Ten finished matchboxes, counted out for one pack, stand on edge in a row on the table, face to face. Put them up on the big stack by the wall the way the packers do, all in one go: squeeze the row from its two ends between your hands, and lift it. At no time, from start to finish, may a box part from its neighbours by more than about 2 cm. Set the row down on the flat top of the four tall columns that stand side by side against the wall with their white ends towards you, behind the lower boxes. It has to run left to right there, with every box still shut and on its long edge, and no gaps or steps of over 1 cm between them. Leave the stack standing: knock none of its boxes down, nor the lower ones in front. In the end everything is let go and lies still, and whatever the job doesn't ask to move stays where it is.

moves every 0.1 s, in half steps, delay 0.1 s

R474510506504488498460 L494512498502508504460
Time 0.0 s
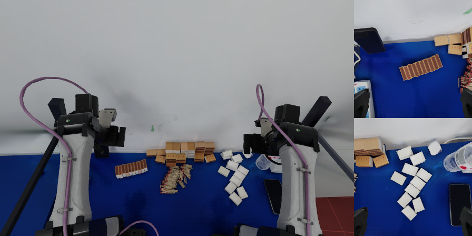C548 R578646344504590543600499493090 L441644350503588548600500494090

R449518510506478496460 L488524499506516506460
R425526513508468495460 L484536495509522509460
R417522514514464493460 L486536495513528511461
R429514515516470493460 L490524499515530511470
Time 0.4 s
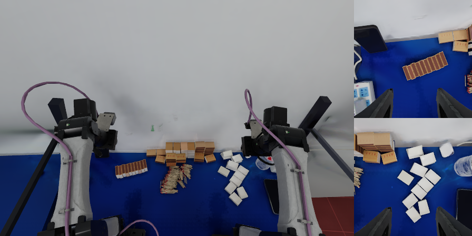C548 R569651345499590543600499505033 L438649349503588548600502490033

R431514517518470493477 L490524503517532511488
R431514521518468493500 L490526505517534511500
R435516521516470493500 L492526505515532509500
R431516521518468493500 L494526504515534511500
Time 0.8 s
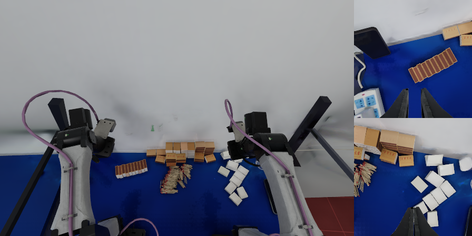C548 R557655347492588547597496523000 L435655348505586551597508479012

R427516521518468493500 L494526504517536511500
R431516519518468493500 L494526502517534511500
R429514521518468493500 L494526502517534511500
R429516523520466493500 L496526504517536511500
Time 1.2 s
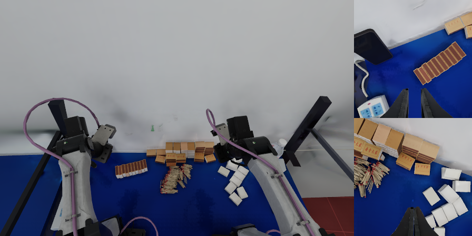C548 R544660348486586549591492540000 L433661347507584554594513467012

R431518523518468495500 L498526504517534511500
R430524525516466495500 L498526502517534511500
R426526527516466493500 L498528502517534511500
R428526525516466493500 L498524502517534509500
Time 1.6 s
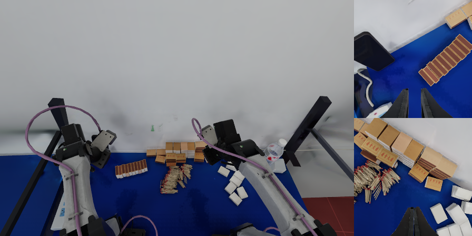C548 R533664350479583551583487555000 L430667347510582557588520456012

R423526523516466493500 L498528504517534509500
R423526523516466495500 L498530504517536511500
R425526523516466495500 L500530504517534509500
R423528523516466495500 L502532504515534509500
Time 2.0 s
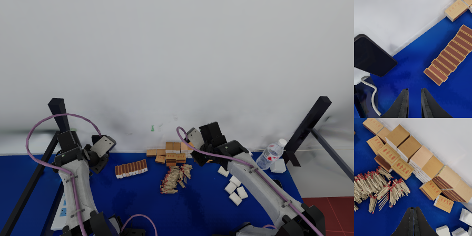C548 R521669353472582551571482568000 L428673347513579560580527447012

R421530522516464495500 L502534504517536509500
R425528519516464495500 L502536504515534507500
R423530519516464495500 L502538502515534507500
R419532518514462497500 L504536504515534509500
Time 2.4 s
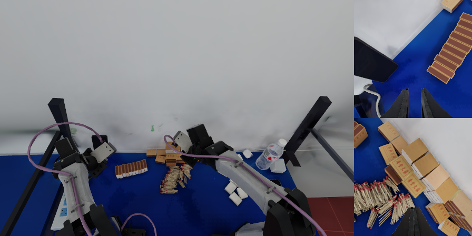C548 R510675355467580550558475578000 L426679346517577562571534438012

R419530516514462497500 L506534504515532507500
R417532516514460497500 L506536502515534507500
R415528516516458499500 L506538502515534507500
R417520518516460501500 L508538501515532507500
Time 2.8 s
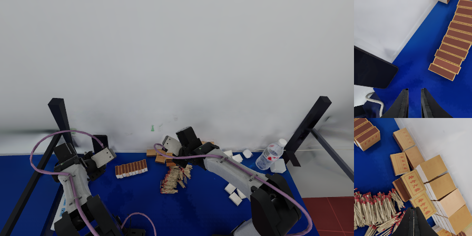C548 R499683357462580546542470586000 L425685346521575563561540431012

R413518518516460501500 L512538501515534507500
R409516520518458503500 L512538501515534507500
R413516518516460503500 L512536501514532505500
R417524514514460501500 L514536501514530505500
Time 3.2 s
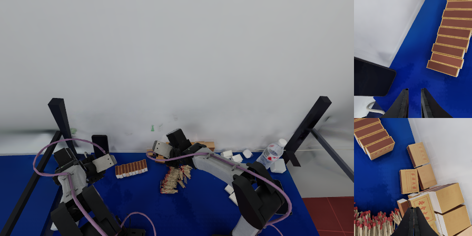C548 R488689359456579542525466591000 L424691347526574563548546426012

R425524511514462501500 L516532501514528505500
R431522511514466503500 L516528501512526503500
R438518508512470503500 L516524499510524501500
R456506507508478503500 L516516497508518497500
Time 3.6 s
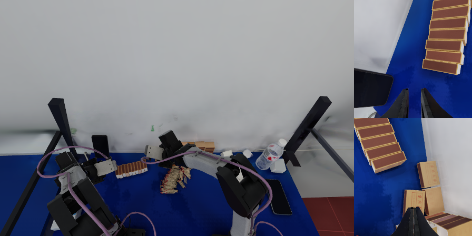C548 R479696360451579538509461592000 L424697347529572563537552423012

R462502507508480503500 L518514497508516497500
R468504504506482506500 L520514495506514496500
R468510502506482504500 L522516494506512494500
R472514500504484504500 L522514492504510494500
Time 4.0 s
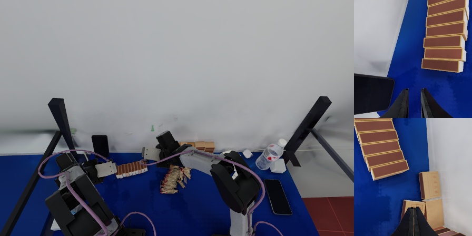C548 R476698361449578537502459591000 L424699348531571563530556423012

R472510498504484502500 L522512492503510492500
R472506498504484504500 L520512495503510492500
R472508500504486504500 L520512495501510492500
R474508500504486504500 L520512493501508492500
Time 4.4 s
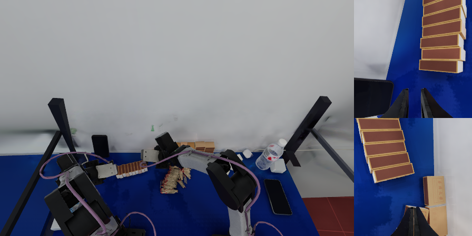C548 R474701361447578535497457590000 L424700348532571563527557422012

R478504500502490504500 L520508493501506492500
R480498499502492504500 L521506490501506490500
R482494499500492504500 L521506490499504490500
R482494499500494504500 L521506490499504488500
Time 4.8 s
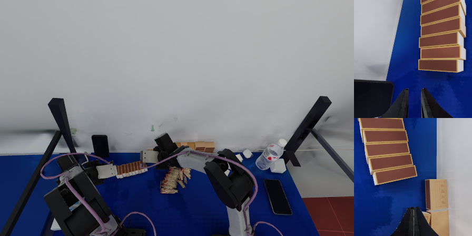C548 R473703361447577534495457590000 L424701348532570563524558423012

R484494499500494504500 L521506490499504488500
R486498497500494504500 L517504491499504490500
R488500497 L512502493499502492500
R492498499 L508500495
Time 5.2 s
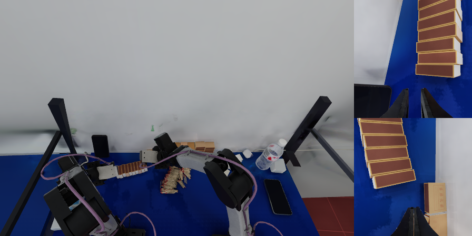C548 R472702361445577534494456590000 L426701347535569563525558423012

R494498500 L506502498
R498496502 L504502498
hold
hold
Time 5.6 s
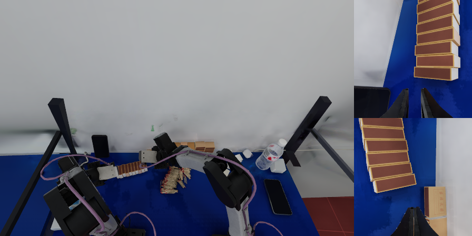C548 R471702361444576533493456590000 L426701347537568563526558423012

hold
hold
R496516496 L498518498
R492528495 L498532496498498500500
R489538491500498500500 L496540496
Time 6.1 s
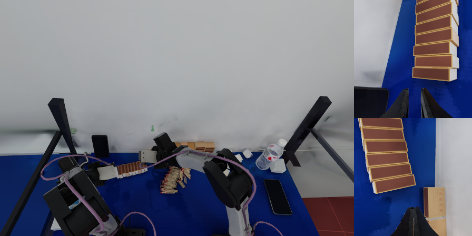C548 R470702361443575533493456589000 L427703347537569562526557422012

R493540488 L492530501
R499536490 L488520507507498508500
R501532492 L489516509507500510500
R501532492 L491516511507500510500
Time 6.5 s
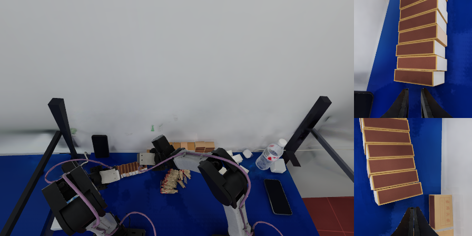C548 R468706360442575533492455589000 L428708345538569561528555421012

R503534492 L493516511505500508500
R505534490 L493512511505500508500
R507532489 L495510508505500508500
R505530492 L497510508505502508500
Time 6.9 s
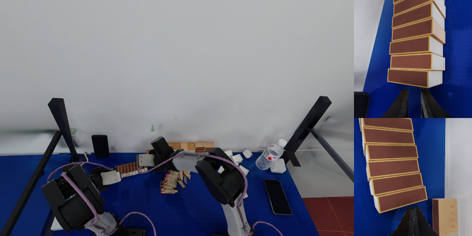C548 R467709360442574533491454589000 L428711345537569562527556422012

R507524491 L497508508502502506500
R510522493498504496500 L495504508502502506500
R512518493498504496500 L495500508502500506500
R512518493498504496500 L495498508502500506500
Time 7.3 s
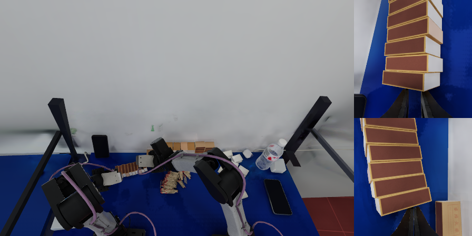C548 R466710360441574533491454588000 L428712345537569562526557422012

R513520491496504496500 L494500506502500506500
R513520491496504496500 L494500504
R512516493496504496500 L494500504
R506508498 L496500502
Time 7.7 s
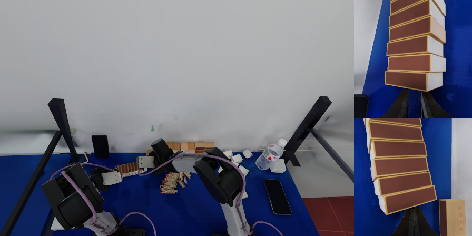C548 R467711359442575532491455589000 L428712346537568563525558422012

R502504500 L496500500
hold
hold
hold
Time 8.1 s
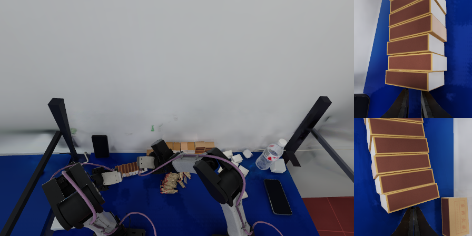C548 R467712359443575533492455589000 L428712346536569563524558422012

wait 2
R496500498 L506498504502502502500
R488500495 L514498505
R484502495 L517498507
R482500497 L513498507
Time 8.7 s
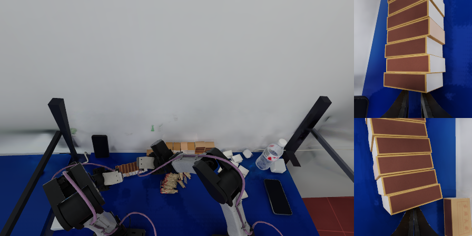C548 R467713358443576532492456589000 L429713346536569563524558422012

R470482494503496508500 L518496505502504496500
R453466487503488516500 L530494500503508488500
R436446476504480524500 L546488495502512478500
R422432467504474528500 L557484490502514472500
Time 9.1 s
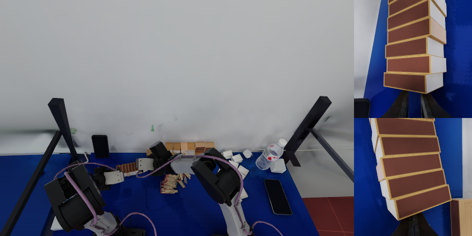C548 R467714358445577532492457590000 L429713347535569563523559423012

R419428466504474530500 L561482490502514470500
R420418468504474530500 L556474496504514470500
R420408468506474532500 L552466500506514472500
R422396467506474532500 L550454501506514472500
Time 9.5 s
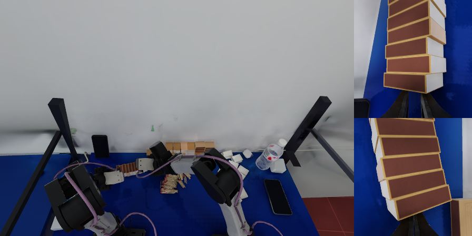C548 R467714358445577532492457590000 L430712347535569563523559422012

R422384467506474532500 L550442502506514474500
R422372467504474532500 L552436500506514474500
R422372471506476534500 L554448498506514474500
R424378477508476535500 L556468494504514472500
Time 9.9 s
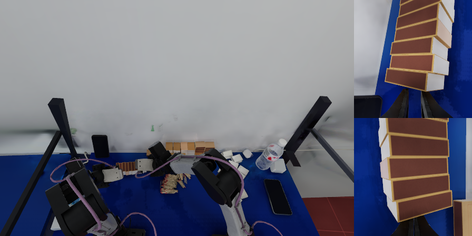C548 R467713356446578530490458590000 L429707348534569564522560423012

R426374477508476535500 L558468492502514470500
R424378479508476535500 L556470492502514470500
R423378481510476535500 L554470494502514472500
R421380483511476537500 L552474496504514472500
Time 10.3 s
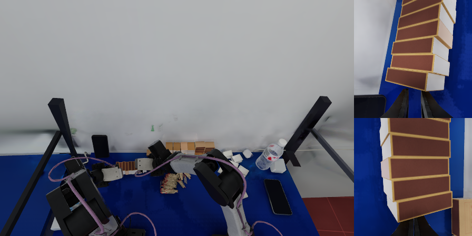C548 R467711355446579529490460591000 L429705348535569563522560423012

R421386483511478537500 L552480496504514472500
R421386483511478537500 L552480496504514472500
R421386483513478537500 L552480496504514474500
R421386483513476537500 L552480496504514474500
R421386485513476537500 L552480496504514474500
R440364498513482537500 L558462500504516476500
R440364498513482537500 L558462500504516476500
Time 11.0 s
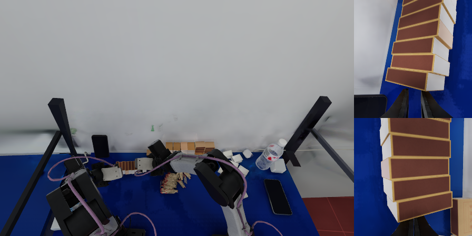C548 R467711355447580529490460591000 L429704348535569563523559423012

R436364498515482537500 L556464498504516476500
R451354511515486537500 L556456498500514476500
R448364508514486535500 L556464496498514474500
R469338512515488537500 L575440507500518476500
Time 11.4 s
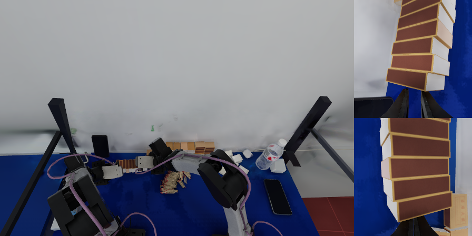C548 R469707356447579530491460591000 L431700349536569563520560423012

R462350507515486537500 L568452503500516476500
R480336505512486535500 L583436510500518476500
R466356496512482535500 L568454503498514476500
R483366491508482533500 L583450512498518478500
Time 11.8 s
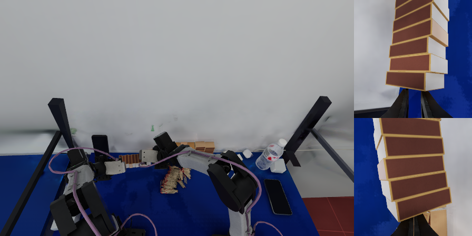C548 R474698359447578534496458591000 L436693351540567562517562423012

R495374488508480533500 L589450518497518480500
R497384484506480532500 L589452518497518480500
R503388484508480532500 L592454526499520482500
R505396484510480531500 L594464531499520482500
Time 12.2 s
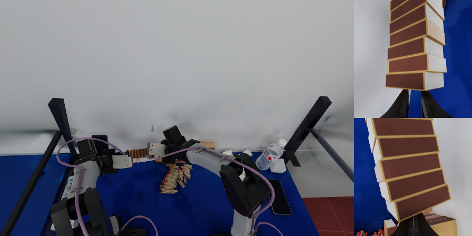C548 R483691363448577537503458591000 L445688355544567560513561422012

R501404484510478529500 L588470530499520484500
R503406490512480529500 L595472533499520484500
R506410494512480529500 L597474535499520486500
R501416492512478529500 L595476533501520486500
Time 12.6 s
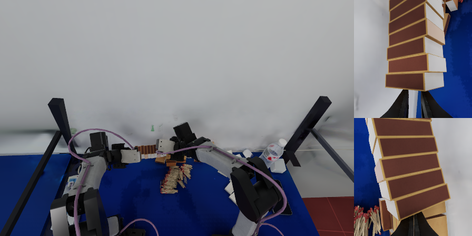C548 R493688365450577540508458591000 L455685359548568556509560420012

R504418496514478529500 L599476535501520486500
R506422498516478529500 L601478537503520488500
R500426494514478529500 L597474539505520488500
R504432498514478527500 L599474541507518487500
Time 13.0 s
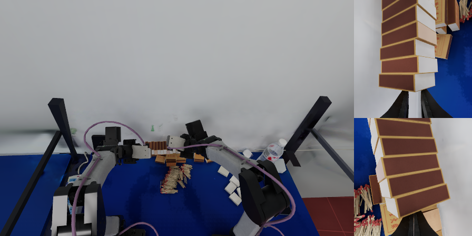C548 R505686368452577543513458590000 L466686363551569551504557418012

R504436500514476527500 L603476545507518487500
R500440498514474527500 L599476541509518487500
R498450498512474525500 L599478541509518485500
R488454497512472525500 L591478538511516485500
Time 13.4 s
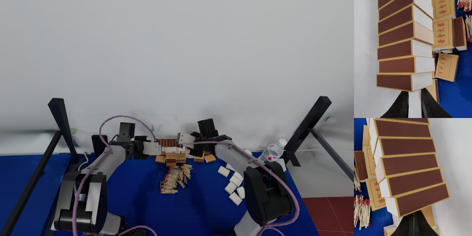C548 R515687372454576545517458589000 L477687368553570548501556417012

R484460497512472523500 L587478536511516487500
R477464494510472523500 L582474532513516487500
R469468492510472523500 L574470529513516487500
R463470493510472523500 L568468529515516485500
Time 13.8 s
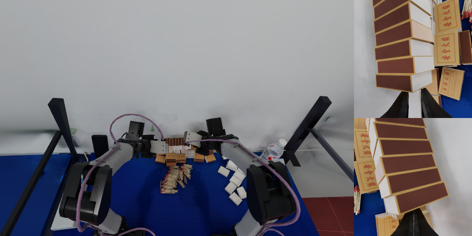C548 R522687374453575547519457588000 L483690371553571546500554416012

R459472491510472521500 L566466527515516485500
R459472493510472521500 L566466527515516485500
R459472493510472521500 L566464525515516485500
R459470493510472521500 L568464525515518485500
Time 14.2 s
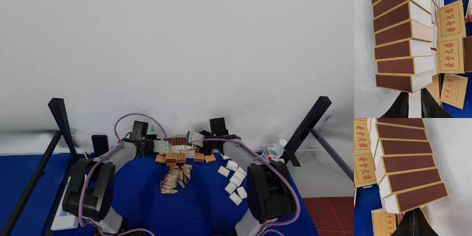C548 R525687375453575547518456588000 L486691372552572546500554416012

R459472493508472522500 L568464525517518485500
R457470491508474522500 L564464524517518485500
R451468489508474522500 L560462520517518483500
R447464488510474521500 L556458520517518483500
